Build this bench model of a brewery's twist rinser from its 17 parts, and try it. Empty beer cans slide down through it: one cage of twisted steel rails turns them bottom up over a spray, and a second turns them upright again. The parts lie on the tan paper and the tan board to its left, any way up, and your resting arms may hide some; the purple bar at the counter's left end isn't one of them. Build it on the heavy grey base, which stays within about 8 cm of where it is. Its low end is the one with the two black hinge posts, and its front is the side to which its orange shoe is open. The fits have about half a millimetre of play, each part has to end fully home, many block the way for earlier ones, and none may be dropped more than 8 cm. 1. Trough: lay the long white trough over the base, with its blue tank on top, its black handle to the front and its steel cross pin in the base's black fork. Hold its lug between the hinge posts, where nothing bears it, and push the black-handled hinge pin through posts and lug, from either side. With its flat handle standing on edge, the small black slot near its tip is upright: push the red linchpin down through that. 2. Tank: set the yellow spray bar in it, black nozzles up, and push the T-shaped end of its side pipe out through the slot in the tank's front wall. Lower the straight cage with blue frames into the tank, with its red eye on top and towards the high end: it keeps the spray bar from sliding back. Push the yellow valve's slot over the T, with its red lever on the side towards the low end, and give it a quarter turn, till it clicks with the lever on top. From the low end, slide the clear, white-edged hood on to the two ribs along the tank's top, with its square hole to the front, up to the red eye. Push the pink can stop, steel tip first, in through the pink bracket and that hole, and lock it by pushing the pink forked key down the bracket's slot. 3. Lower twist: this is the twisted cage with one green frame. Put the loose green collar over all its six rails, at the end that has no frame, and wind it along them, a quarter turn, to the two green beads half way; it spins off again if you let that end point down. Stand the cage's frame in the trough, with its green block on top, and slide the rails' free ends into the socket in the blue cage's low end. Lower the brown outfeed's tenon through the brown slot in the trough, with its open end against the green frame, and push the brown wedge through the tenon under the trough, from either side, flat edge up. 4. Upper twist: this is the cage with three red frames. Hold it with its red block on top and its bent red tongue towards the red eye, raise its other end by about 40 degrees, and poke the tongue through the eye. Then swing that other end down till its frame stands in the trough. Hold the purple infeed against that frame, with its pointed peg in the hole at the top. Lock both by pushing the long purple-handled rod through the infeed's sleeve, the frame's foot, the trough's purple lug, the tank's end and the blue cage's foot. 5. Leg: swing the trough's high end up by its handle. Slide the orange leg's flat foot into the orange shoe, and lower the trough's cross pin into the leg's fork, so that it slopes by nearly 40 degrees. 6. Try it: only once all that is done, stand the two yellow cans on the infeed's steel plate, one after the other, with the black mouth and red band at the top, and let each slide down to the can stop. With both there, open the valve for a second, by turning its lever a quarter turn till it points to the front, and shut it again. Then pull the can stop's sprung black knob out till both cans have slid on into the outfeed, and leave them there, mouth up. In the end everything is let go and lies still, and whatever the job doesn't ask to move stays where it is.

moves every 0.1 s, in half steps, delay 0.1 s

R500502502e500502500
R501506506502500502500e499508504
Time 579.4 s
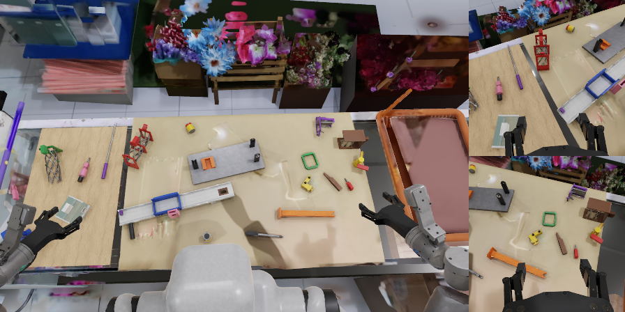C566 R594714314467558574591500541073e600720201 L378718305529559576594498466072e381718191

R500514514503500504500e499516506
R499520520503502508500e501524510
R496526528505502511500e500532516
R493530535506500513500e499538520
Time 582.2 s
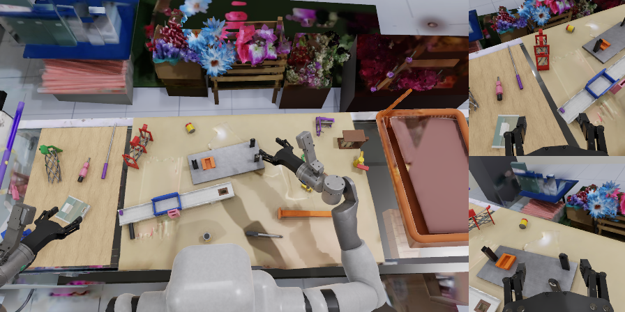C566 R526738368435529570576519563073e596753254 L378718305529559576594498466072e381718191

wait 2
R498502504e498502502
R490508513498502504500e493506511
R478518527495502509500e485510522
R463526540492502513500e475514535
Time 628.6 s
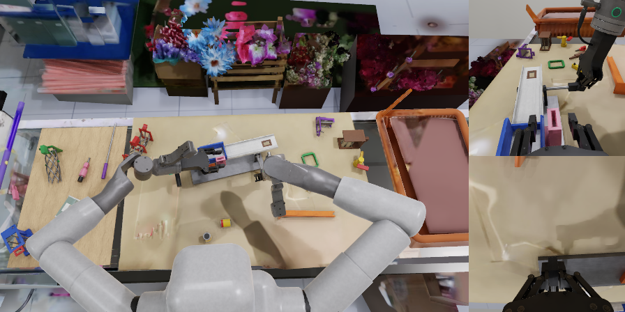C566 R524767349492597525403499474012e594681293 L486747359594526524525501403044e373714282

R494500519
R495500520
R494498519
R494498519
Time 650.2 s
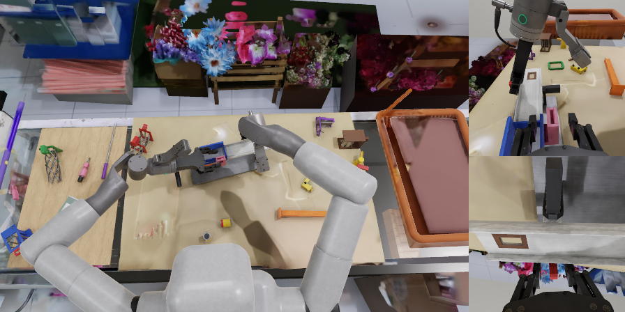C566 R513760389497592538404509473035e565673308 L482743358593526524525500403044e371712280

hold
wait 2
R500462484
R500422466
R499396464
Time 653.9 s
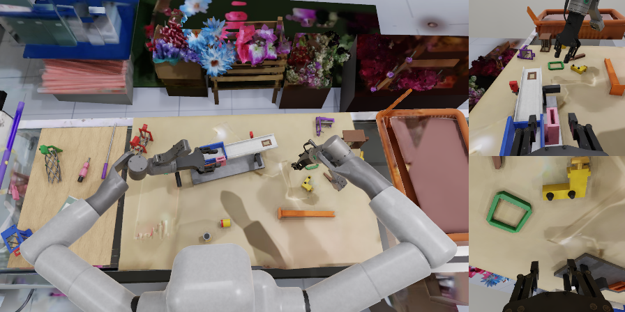C566 R556764362475593526435504424038e608685276 L482743358593526524525500403044e371712280

R539532448489494495500e518520472
R532526454491494495500e513518475
R529522459490496497500e511516477
R522518467492496497500e508514483
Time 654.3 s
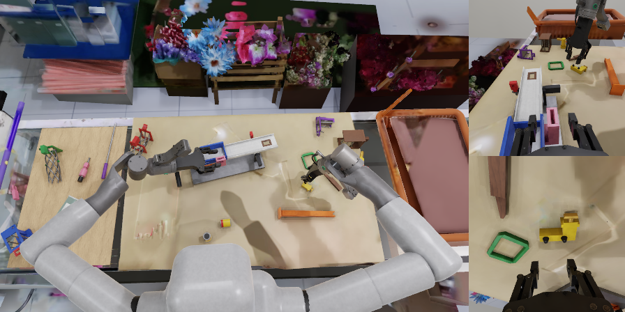C566 R564769352478596518439501421038e611689270 L482743358593526524525500403044e371712280

R517514476494498497500e506510487
R508508485e503506492
R503504494e500502498
hold
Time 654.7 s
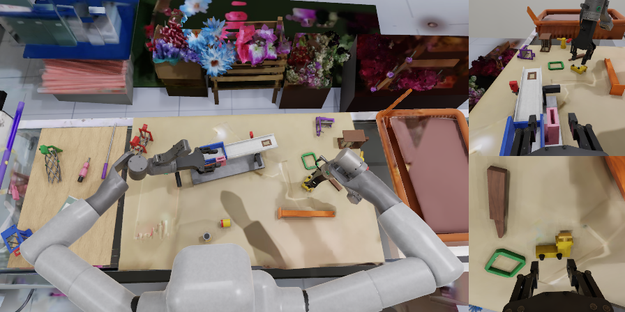C566 R567772348479597515440499420038e612691268 L482743358593526524525500403044e371712280

hold
hold
hold
R500500500500498500534
R500500500500498500534
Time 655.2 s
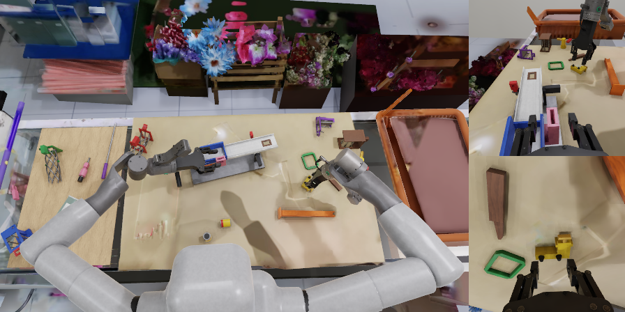C566 R567772348479597515440499420044e612691268 L482743358593526524525500403044e371712280

R500500500500500500522
R500500502500500500506
hold
hold
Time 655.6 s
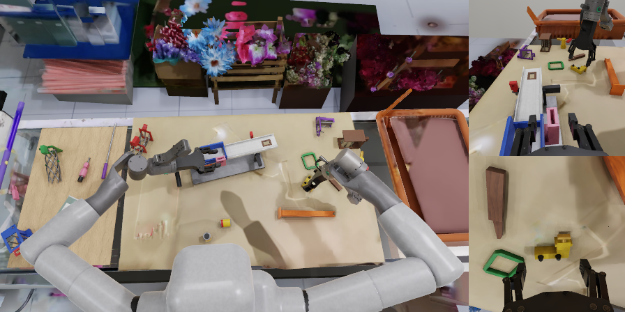C566 R567772348479597514441499419072e612691268 L482743358593526524525500403044e371712280

hold
R500506500
R500510500
R498510500
R498510500
R498510500
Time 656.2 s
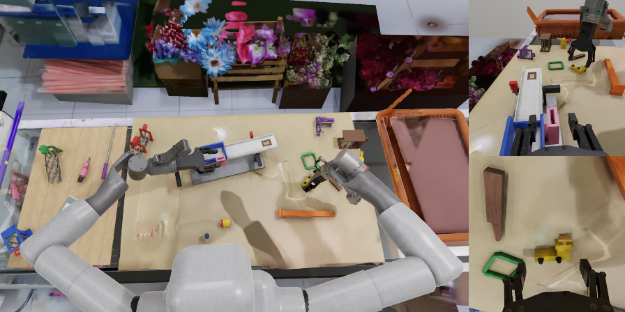C566 R567773348478597515441499420072e612691268 L482743358593526524525500403044e371712280

R498510502
R498510502
R500508502
R500506502
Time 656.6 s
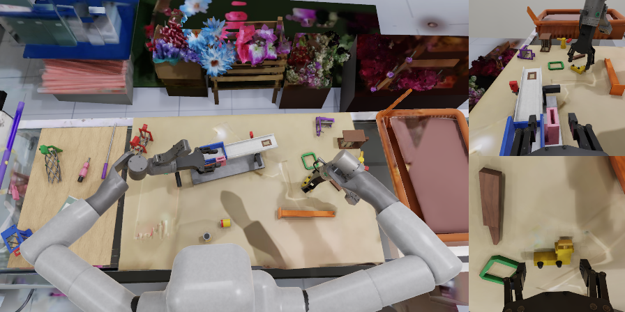C566 R566775348478597514441499419072e612691269 L482743358593526524525500403044e371712280

R500506502
R498506502
R498506502
R500506502
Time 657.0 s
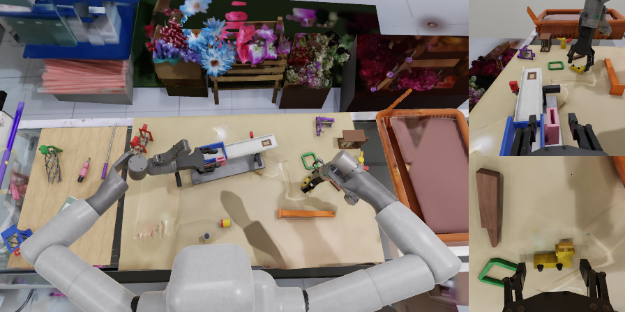C566 R566777348478597514441499419072e612691270 L482743358593526524525500403044e371712280

R500506502
R500506502
R498506502
R498506502
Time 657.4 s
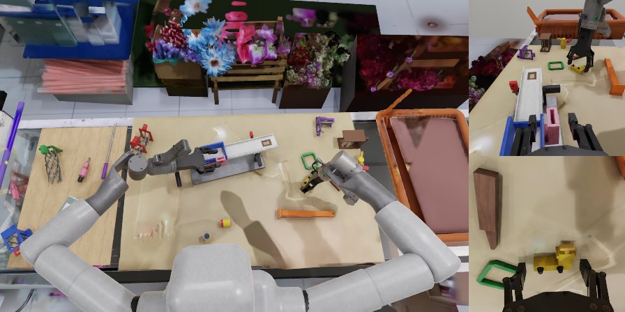C566 R566778349478597514441499419072e612691270 L482743358593526524525500403044e371712280

R500506502
R500504502
hold
hold
